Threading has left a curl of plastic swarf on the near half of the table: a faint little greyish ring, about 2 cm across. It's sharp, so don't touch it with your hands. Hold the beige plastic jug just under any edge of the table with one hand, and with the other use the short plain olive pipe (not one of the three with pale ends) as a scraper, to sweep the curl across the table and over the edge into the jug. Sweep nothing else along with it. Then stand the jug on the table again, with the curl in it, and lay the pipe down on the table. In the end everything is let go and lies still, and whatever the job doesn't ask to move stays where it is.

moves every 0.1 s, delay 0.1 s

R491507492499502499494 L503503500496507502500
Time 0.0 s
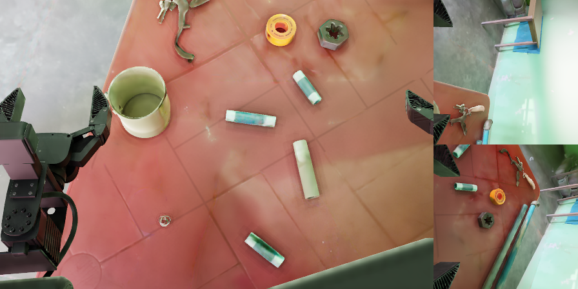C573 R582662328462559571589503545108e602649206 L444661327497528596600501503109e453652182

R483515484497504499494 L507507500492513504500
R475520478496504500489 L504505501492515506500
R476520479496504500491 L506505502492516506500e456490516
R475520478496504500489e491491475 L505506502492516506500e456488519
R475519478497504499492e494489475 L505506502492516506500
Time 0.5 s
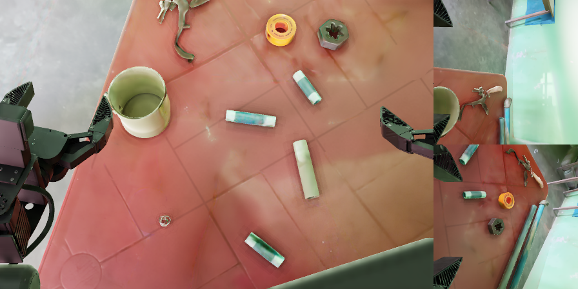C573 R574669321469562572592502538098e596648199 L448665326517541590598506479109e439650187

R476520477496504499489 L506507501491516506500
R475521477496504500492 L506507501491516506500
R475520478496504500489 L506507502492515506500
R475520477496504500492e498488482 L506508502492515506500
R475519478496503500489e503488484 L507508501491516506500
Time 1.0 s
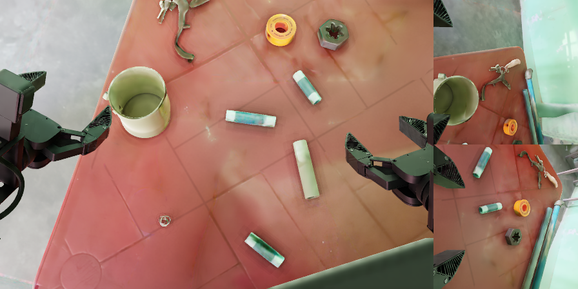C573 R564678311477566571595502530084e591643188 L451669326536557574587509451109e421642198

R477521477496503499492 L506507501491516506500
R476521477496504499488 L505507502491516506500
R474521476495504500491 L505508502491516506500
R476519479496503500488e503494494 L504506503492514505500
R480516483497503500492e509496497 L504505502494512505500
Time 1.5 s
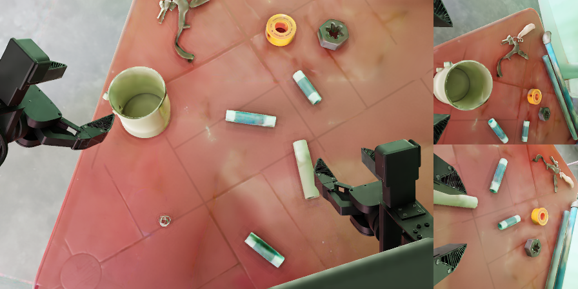C573 R553687301483571569597501522069e589638181 L455673326549571551568505427109e409632213

R486514485497502499495 L503504502495510504500
R490508491 L502502501497506502500
R492506493499501500493e509500502 L500502502498504502500
R494506493499502499493e513500504 L501503500497505502500
R493507492499500499495 L501503500497505502500
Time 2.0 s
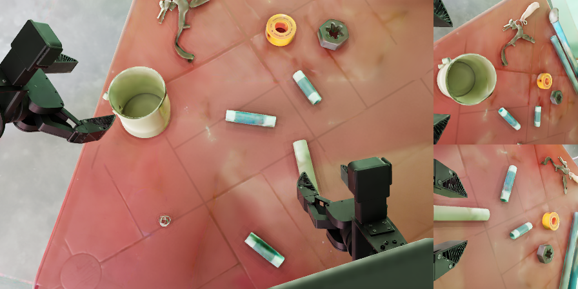C573 R547692295487573567598501518060e591637181 L457675326552577538558502418109e407627221

R493504496 L501502501498504502500
R495504496499501500500 L501502501498503501500
R497505495e512502507 L501501501499503501500
R496504495e516503509 L501501500499503501500
R497504497500500499500 L501501500498503501500
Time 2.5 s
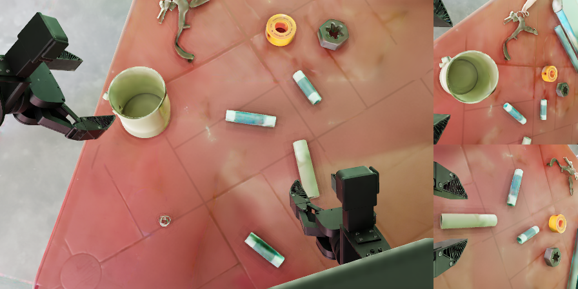C573 R545694293488574566599501517057e595637182 L458676326552579532552501415109e407625225

R496503498 L501501500
R498501499e508503507 L501500501
Re508503507
hold
hold
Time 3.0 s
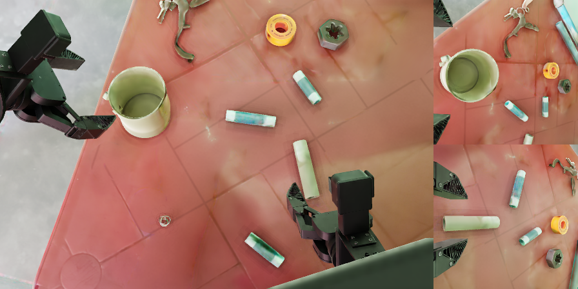C573 R544695292488574566599501516057e599638184 L458676327552580530550500414109e407625226

hold
hold
hold
R500510499 L509513501
R501520498500499500500 L518525503
R501518497e516501509 L516522500
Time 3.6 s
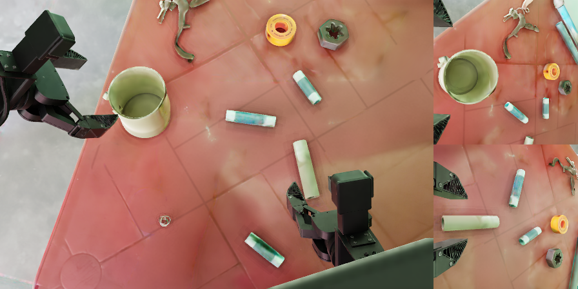C573 R544697292488574567599501516057e600638185 L460679328552580531551500414109e408626227

R502515498e516502512 L514520502
R501512501 L512520506
R500510500 L513518504
R499507501 L509514504
R499506502e509503511 L508513504
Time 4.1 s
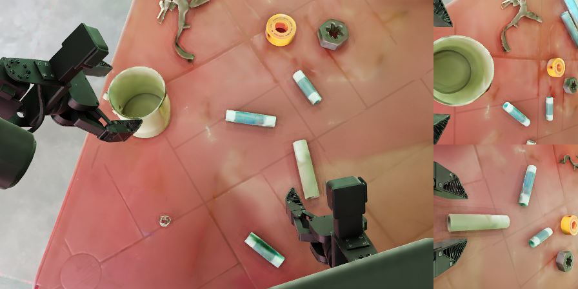C573 R544704292488574566599501517057e604638188 L467689329552580530550500414109e413631230

R500505502e511503512 L508512504
R500504502 L506510504
L503506502
R500502500 L503504502
R500502500e506501507 L503505503
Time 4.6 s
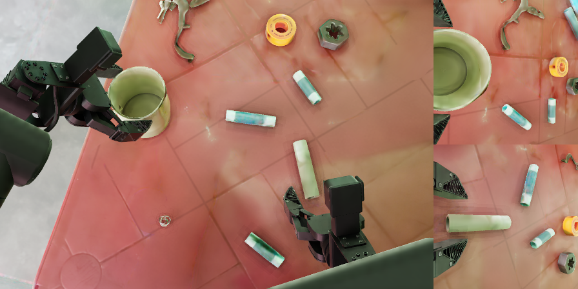C573 R544706293488574566599501517057e607639191 L470693331552580530550499414109e416633231

R500503501e508502509 L504506502
R500503502 L503505502
R500503501 L503505502
R500503500 L503505502
L502503502
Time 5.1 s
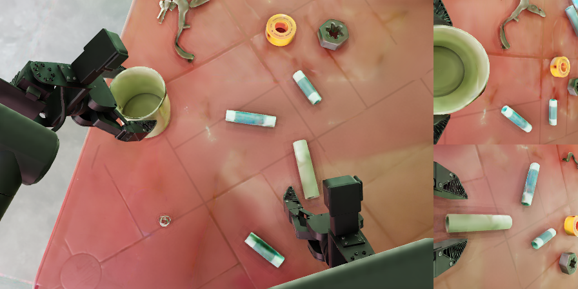C573 R544707293488574566599501517057e608639193 L471696332552580530550499414109e417634232

hold
hold
hold
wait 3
R500500500500500500460 L499500500500501500460
R500500500500500500460 L499500500500501500460
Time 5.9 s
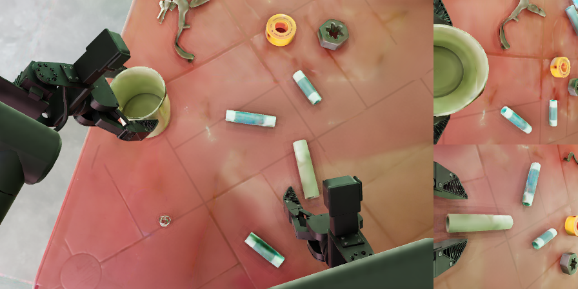C573 R544707293488574566599501517053e609639193 L472696332552580530550500413107e418634232

R500500500500500500460 L499500499500500500460
R500500500500500500470 L499500499500500500460
R500500500500500500476 L500500499500500500460
R500500500500500500476 L500500500499500500460
R500500500500500500476
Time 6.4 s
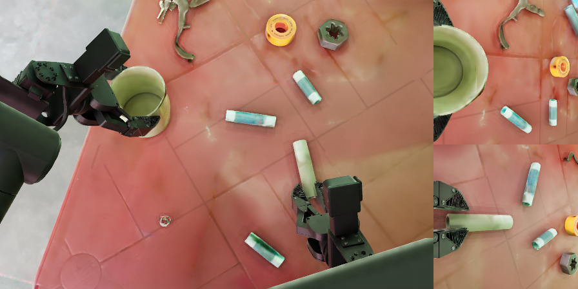C573 R544707293488574566599501517025e608639193 L472696332552580530550500413095e417634233

R496489501 L496485501
R493477502 L493471502
R490470504 L491460506
R490470505 L492459506
R494481504 L495475504
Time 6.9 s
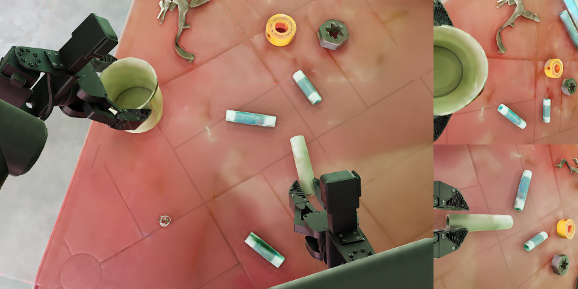C573 R541700293488575566598500518025e607640193 L469686332552580529550498413095e415631234

R498492503e500503505 L498489503
Re503501505
hold
hold
hold
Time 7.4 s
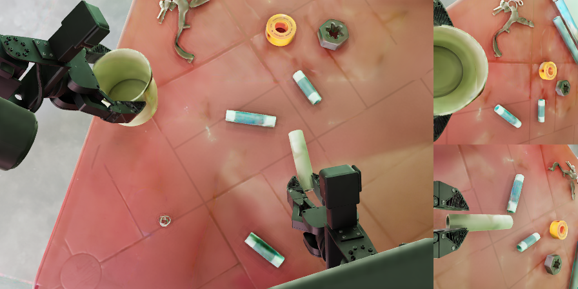C573 R540696294488574566598501517026e607641195 L468682333552580529550499413095e413629234

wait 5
R494500500500492500490 L491500496501501501490
R488500500500484499490 L482500491
R489498502501480499490 L475501489
R489497503502480500490 L476500488500501501490
R490498502502480499490 L476500489
R489499501502480499490 L476500489
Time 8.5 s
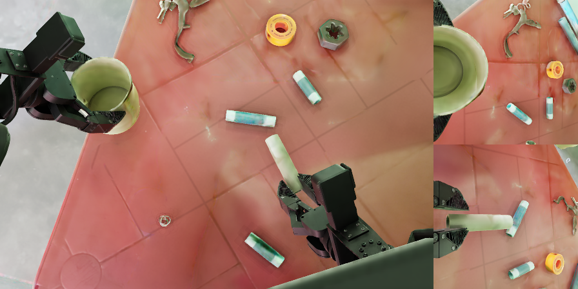C573 R534696293469574560589501545026e617640205 L459681328552581529548501412095e409626228

R488499502502481499490 L476501489499501501490
R488500501502481499490 L476501488
R488500501502480499490 L476500489
R489499501501480499490 L475501489500501501490
R489499502502480499490 L475501489
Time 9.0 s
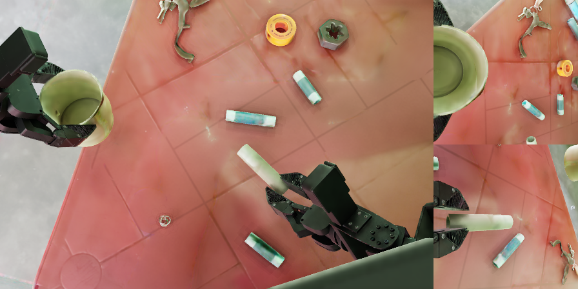C573 R527696292450573547569500573026e628635220 L448681322551581528546501411095e404622221

R489499503502480499490 L475501488
R489500501502480499490 L475501488500500501490
R489499502502481500490 L475501489
R488500501501481500490 L475501489500501501490
R489500502502481499490 L474501488
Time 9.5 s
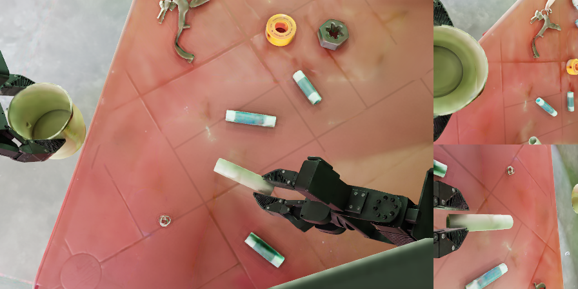C573 R521696291437572528539499592026e634630237 L436681317551582527545502411095e400617215

R488499503502480499490 L475503488500501501490
R488500502502480499490 L475505488500502501490
R489500503502481500490 L477510489500502502490
R489500502502481500490 L478514490500502502490
R489500502502481499490 L483519492500503503490
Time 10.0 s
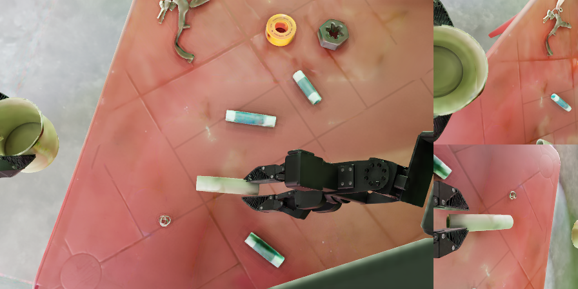C573 R515696290431572506504497600026e632627250 L425683311550582526541503409095e397614210

R488499502502481499490 L485523493499504503490
R486499502501481500490 L492525495499504502490
R486499502501480500490 L495526498500504502490
R486499502502480500490 L498526499500504503490
R486499502502481500490e480509518 L500527499500504503490
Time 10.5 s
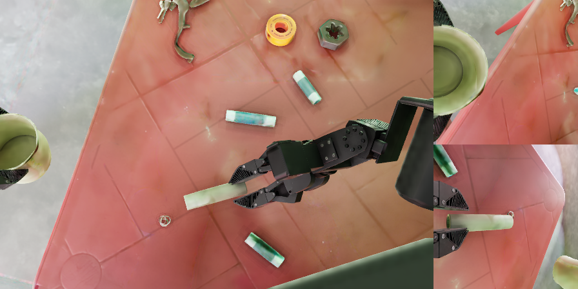C573 R509696289434573482469495595026e626629260 L420694308548585522534505406095e399617212

R487500502501481500490e478510518 L501526500500504502490
R486499502501481501490 L500526500500504502490
R486499503501481500490 L499526501501504503490
R486500502501481500490 L500526501501504503490
R486499502502481500490 L500526500500504502490
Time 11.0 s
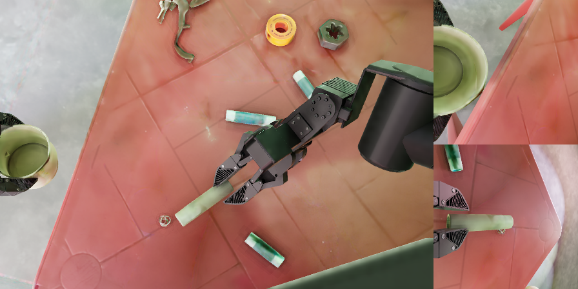C573 R503696289444573461438494578026e614632270 L420707308545587519526507404095e403623216

R487500502502481500490 L500526500500504502490
R486500502502480500490 L500527501500504503490
R486501502501480500490 L500527501500504503490
R486501501501481500490 L501526501501504502490
R486501501501481500490 L500525501501504502490
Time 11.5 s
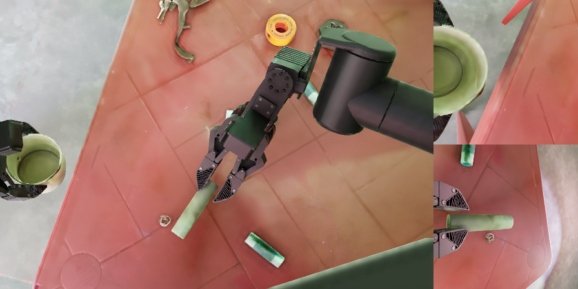C573 R497697288460574445415492552025e598633280 L420720308542589515518508402095e408628222

R488502501501482499490 L500524500500503503490
R489503502501485499490 L500520501500503502490
R491503502501488500490 L500516501500503501490
R494502501501494500490 L499509501
R496504500501496500490 L500507501500500501490
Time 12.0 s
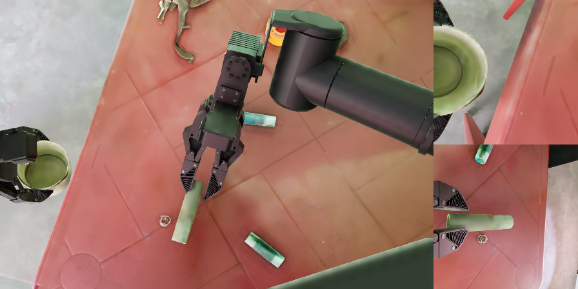C573 R493698288476575438404492528025e580631286 L420730308540591513512509401095e413631228

R498507500500496500490 L500508501501501501490
R497508499500496499490e485492507 L501509500
R498507500500496499490e487491508 L500508500500501501490
R499506501501496499490 L500507501
R498506500501496500490 L501507501500501501490
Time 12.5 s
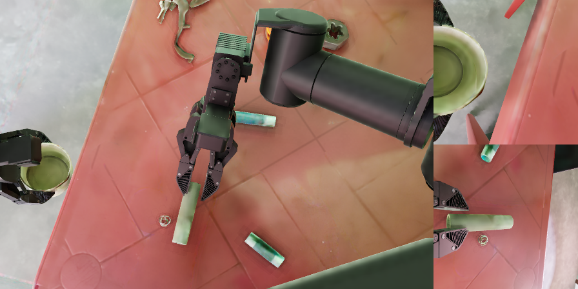C573 R492701288480575437403492522026e574629288 L419733308539591512510509401095e414632231

R497506499500496500490 L500507500
R498504500 L501505500
Re497495504 L500502501
Re501495504
R502501501
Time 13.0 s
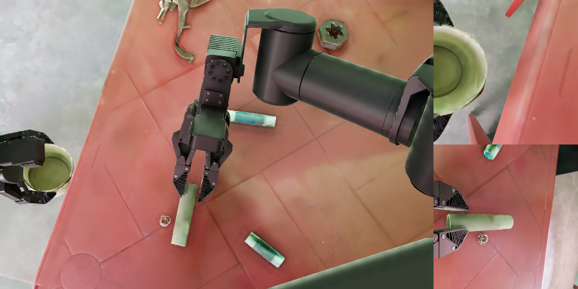C573 R490703288482575436402492518026e569628288 L419735308538592512509509401095e416632233

R502501501
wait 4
R500504499 L508500500
R500509499 L515501501
R497511499 L520501500501501500490
R495512497 L519500500
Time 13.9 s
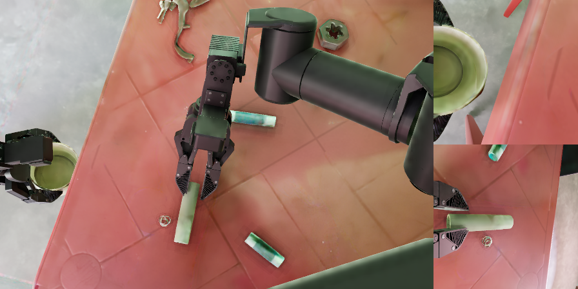C573 R491705289482575436402492518026e567628289 L424736309538592512509510401095e416633231

R488507499 L519500500
R483503501 L519500500
R476500503500505500490 L511500499
R474500504501510500490e498498501 L504500499
R471500506501513500490
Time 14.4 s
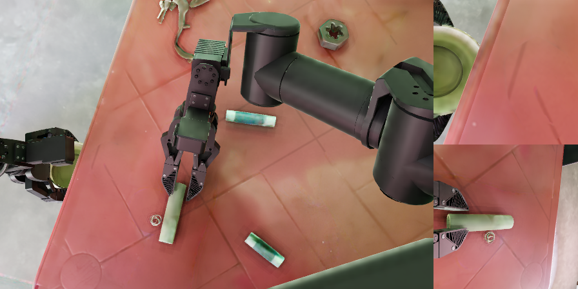C573 R483707289479575437403492523026e558628287 L432736309538592513508510401095e416635228

R470500507500514500490 L498500500
R466500510500516500490
R467500510500516500490
R478499504500510500490
R483500504500509500490
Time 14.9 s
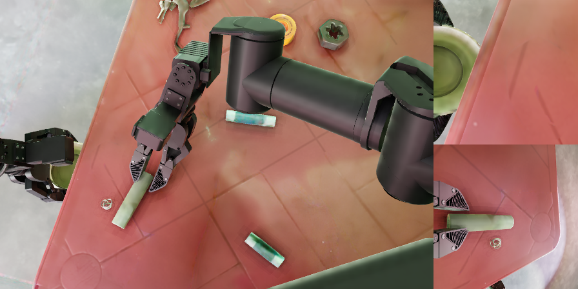C573 R468707295464576445412492547026e559628287 L431736309538592513508510401095e416635228

R482500507500511501490
R483500507500511501490
R489500504499506500490
R491500503499505500490
R491500504500506500490
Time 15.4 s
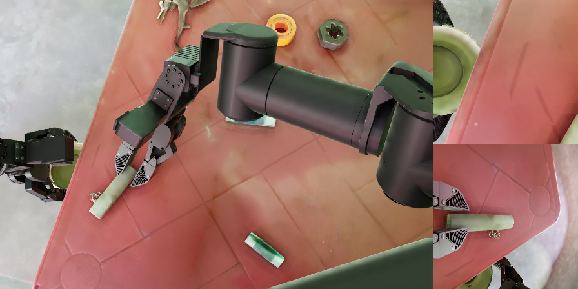C573 R461707298455575451421492560026e560629286 L431736309538592513508510401095e416635228

R491500504500506500490
R494500503500505500490
R494499503500504500490e501497503
R494500502500503501490e500496503
R495500504501503500490
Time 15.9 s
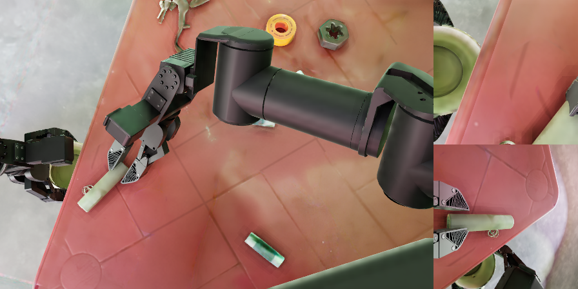C573 R457707299451575455427492567026e560629286 L431736309538592513508510401095e416635228

R496500504500504500490
R497500502
hold
hold
hold
